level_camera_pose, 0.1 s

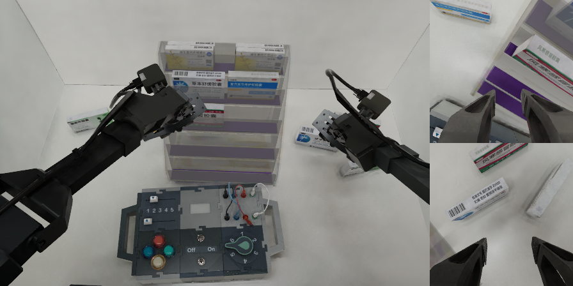R 306 687 388, 25 90 35, 72 7 -69, 48. L -103 640 414, -12 92 38, 89 -8 46, 26. Camera 862, 0 87 50, 100 0 0
R577672347525590535572507431048 L474660353488592538589492546026

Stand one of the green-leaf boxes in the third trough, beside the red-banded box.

R585675348527592529559508420049 L471662352492591541595494532025
